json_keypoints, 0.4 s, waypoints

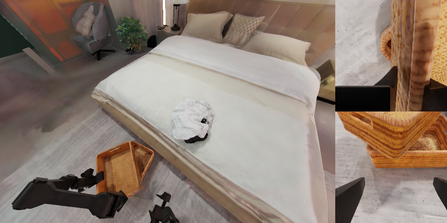R 67 94 275, -11 79 -60, 99 15 2, 85. L -96 527 223, 19 -13 -97, 85 -47 23, 8. Camera 238 92 1154, 45 34 -82, 59 -81 -1
{"right": {"points": [79.9, -1.7, 346.5, 15.1, 85.8, 273.8, 118.7, 101.4, 275.7]}, "left": {"points": [-119.3, 542.5, 340.0, -84.3, 520.2, 226.5, -108.5, 533.6, 220.0]}}

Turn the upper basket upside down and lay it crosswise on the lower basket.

{"right": {"points": [78.6, -2.3, 346.3, 14.5, 86.0, 273.5, 119.4, 100.8, 276.2]}, "left": {"points": [-120.4, 543.3, 350.9, -87.8, 523.1, 236.8, -104.8, 532.6, 232.0]}}
